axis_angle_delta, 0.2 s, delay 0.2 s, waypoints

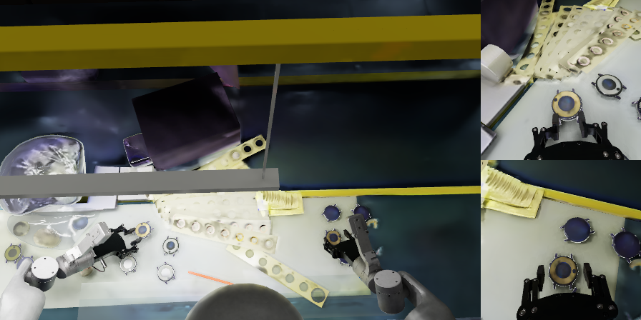R 312 -275 42, 66 21 -72, 31 -95 0, 57. L 350 315 35, 47 -70 -54, -83 -55 0, 29. Camera 79 12 1181, 40 -2 -92, -5 -100 0

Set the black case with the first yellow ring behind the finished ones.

right position: -0.1 0.1 0.1; rotation: 0.09 -0.27 0.96 0.8; gripper: 5.7
left position: 0.0 0.6 -1.0; rotation: 0.92 -0.39 -0.03 0.1; gripper: 2.2
